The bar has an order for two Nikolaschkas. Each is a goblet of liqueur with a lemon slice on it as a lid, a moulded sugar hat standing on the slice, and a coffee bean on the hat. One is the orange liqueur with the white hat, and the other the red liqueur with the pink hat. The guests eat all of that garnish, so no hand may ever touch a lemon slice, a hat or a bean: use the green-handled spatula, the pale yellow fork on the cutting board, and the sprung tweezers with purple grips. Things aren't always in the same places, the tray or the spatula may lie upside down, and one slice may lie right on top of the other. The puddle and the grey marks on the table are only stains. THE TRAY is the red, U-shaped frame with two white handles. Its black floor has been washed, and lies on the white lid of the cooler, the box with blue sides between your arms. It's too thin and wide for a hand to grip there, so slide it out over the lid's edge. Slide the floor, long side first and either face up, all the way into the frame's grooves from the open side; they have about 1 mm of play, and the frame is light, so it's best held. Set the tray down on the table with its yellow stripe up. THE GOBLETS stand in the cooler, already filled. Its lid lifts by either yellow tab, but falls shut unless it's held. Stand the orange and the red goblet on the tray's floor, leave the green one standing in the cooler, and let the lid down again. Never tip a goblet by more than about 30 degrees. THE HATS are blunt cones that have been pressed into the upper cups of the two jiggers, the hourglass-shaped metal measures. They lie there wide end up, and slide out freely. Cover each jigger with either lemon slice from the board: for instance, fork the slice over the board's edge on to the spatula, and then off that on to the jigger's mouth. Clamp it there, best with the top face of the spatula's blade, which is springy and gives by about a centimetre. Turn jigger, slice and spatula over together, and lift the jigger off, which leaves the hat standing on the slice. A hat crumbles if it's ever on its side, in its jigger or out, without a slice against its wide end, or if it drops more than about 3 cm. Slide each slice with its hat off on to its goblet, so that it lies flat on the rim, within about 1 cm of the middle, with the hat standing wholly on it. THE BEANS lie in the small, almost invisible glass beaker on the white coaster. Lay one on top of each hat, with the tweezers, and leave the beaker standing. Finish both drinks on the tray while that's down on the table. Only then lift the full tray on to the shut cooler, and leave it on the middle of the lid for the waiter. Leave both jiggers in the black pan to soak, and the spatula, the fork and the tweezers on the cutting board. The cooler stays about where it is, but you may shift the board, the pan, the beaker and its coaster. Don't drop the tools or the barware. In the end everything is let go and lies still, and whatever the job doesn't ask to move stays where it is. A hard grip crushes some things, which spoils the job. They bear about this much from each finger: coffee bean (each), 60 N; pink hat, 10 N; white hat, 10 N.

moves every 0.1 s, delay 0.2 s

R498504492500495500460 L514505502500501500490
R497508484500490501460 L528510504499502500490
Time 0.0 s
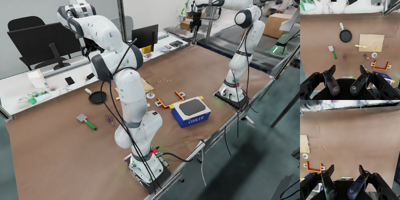C544 R613634635501600492580504560085e677572541 L409626478508599492580499560085e466577386

R496509483500489501460 L530511504499502500491
R496509477501487501472 L538512503499503500500
R497509473501485502488 L542512501
R498509469502483502500 L547512499500503501500
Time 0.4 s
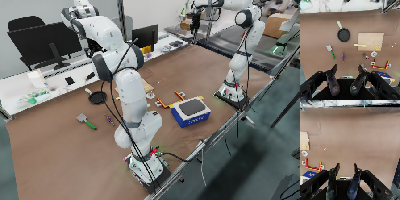C544 R611637632502600491575505566044e677571540 L415629480509599490582499558075e468576386

R500506474502487502500 L538508497
R501506473502486501500 L540509496500502501500
R501507473502485501500 L541510496500501500500
R501510471502483501500 L545513498500502500500
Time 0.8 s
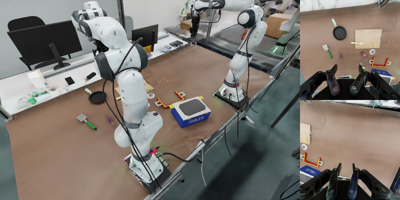C544 R609641626501600491565506576040e679570536 L427633482508599489584499555075e472575384

R502508476502486501500 L537511498
R502508475502486501500 L539511498501501500500
R502508475503484501500 L541511498501501500500
R501509472503482501500 L546512499500502500500
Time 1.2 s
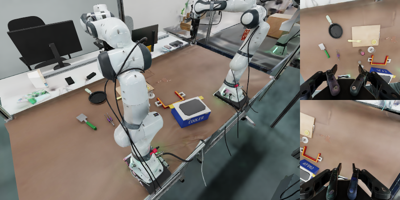C544 R608644619501600491554507584040e682570532 L438637483508599487586500552075e475573383

R501507477503486501500 L537509498
R502507476503486501500 L539510499501501500500
R502508476503485501500 L540511499501501500500
R502509473503483501500 L544512499501502500500
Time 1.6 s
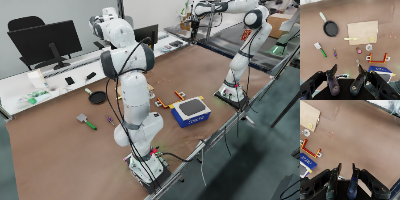C544 R606647612501600491542508591040e685569529 L449641484508599485587500549075e478572382

R502507478503486501500 L536509498
R502507477503485501500 L538509498501501500500
R502507476503484501500 L540510499501501500500
R501509473503482501500 L544512500500502499500
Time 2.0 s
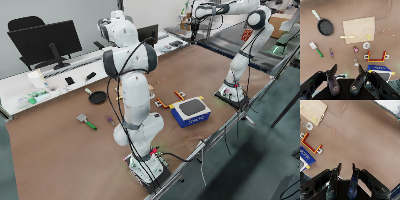C544 R605651606501600492529508595040e687569526 L460646486508598484589500546075e480572381

R502506478503486501500 L536509499
R502507477503486501500 L537509499500501500500
R502507477503485501500 L539510501501501500500
R501509474503483501500 L544513502501502499500
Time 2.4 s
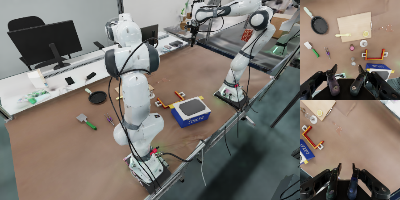C544 R604654599501600492515508599040e689569523 L471649486508598483590501543075e482572381

R502506479503486501500 L536510501
R502507478503485501500 L537511502500501499500
R502507477503484502500 L538512503500501499500
R501509474503483502500 L543515505500502499500
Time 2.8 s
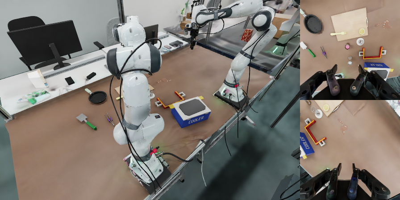C544 R602658593502600492501508600040e692569521 L482653487507598482592500540075e484572382

R502506479502486502500 L535513505
R501508474502484502500 L537514506499501499500
R499510470502480502500 L539515506499501499500
R499509473502483502500 L532512506
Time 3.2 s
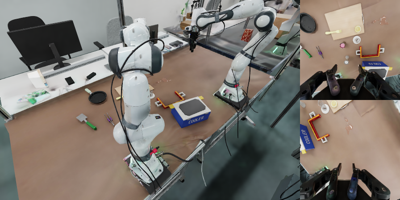C544 R601661587502600493487507599040e694569520 L493656488507598481593501537075e486573383

R498511467502480502500 L522508505
R498513463502477502500 L511503504
R497515459502474503500 L504500504
R496517456502473503500 L502498504
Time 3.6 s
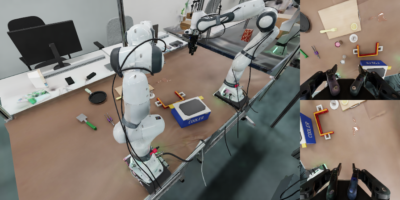C544 R600666578503600494468507594040e696569518 L501660488507598480593501536075e486573385

R496517455502473503500 L502498504
R496517455502472503500 L502498504
R496517455501472503500 L502498504
R496517455501472503500 L502498504
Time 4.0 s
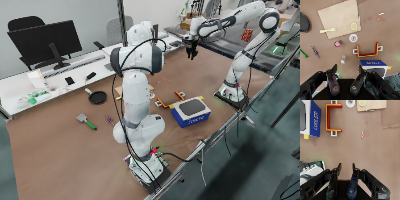C544 R597672565503600495443505582040e698569517 L501660488507598480593501536075e486573385

R496517456501473503500 L502498503
R495517455500473503500 L502498502
R495517455500473503500 L502499502
R495518456500472503500 L502499501
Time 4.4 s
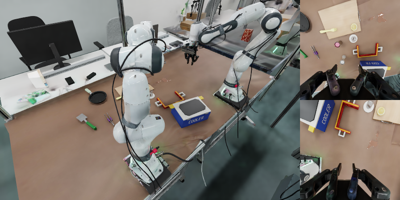C544 R594679553503600497423504563040e699569517 L501660489507598480593501537075e486573385

R494519457499472503500 L502499501
R493521458499473503500 L502499501
R492524459499473502500 L502499501
R490528460498473502500 L502499501
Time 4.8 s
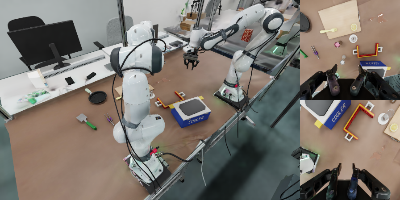C544 R593685541502600499408502539040e698569518 L501660489507598480593501537075e486573385

R489532463498473501500 L502499501
R489534465498473501500
R489536467498473500500
R488538469499473500500
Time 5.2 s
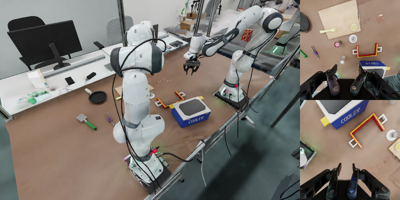C544 R590693530500600500401500512040e694569519 L501659489508598481593500537075e486573385

R488540472499473500500
R488540475500474500500
R491531483500480500500
R492527487501482500500
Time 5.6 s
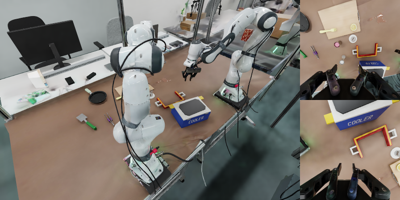C544 R587705522500600499401500486040e684569521 L501659489508598481593500537075e486573386

R492523490501483500500
R492520490501484500500
R492517490501486500500
R492511493501490500500
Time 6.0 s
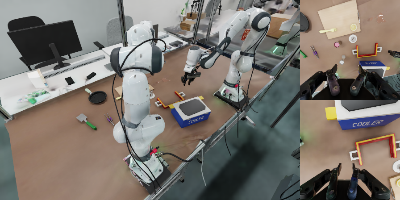C544 R586713518500600499405500470040e676570522 L501659489508598481593500537075e486573386

R492509493501491500500
R491507494501491500500
R491507494501491500500
R491508494501492500500
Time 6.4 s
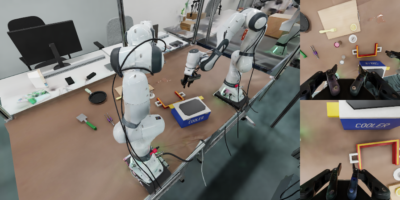C544 R585717517501600499407500463040e671571522 L501659489508598481593500537075e486574386

R491509494501492500500
R492509494501492501500
R492507495501493501500
R493504496501495500500
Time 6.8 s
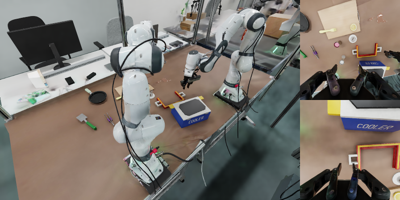C544 R584719516500600499410500457040e669571522 L501659489508598481593500537075e486574386

R494502497500496500500
R494500497500497500500
R494499498
R494499498
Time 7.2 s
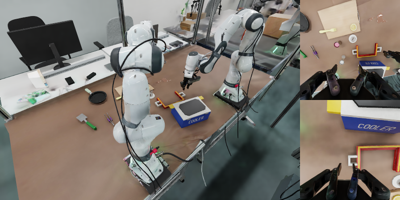C544 R584720515500600500411500455040e667572522 L501659489508598481593500537075e486574386

R494499498
R494499498
R495500498
R496500498
R498501498
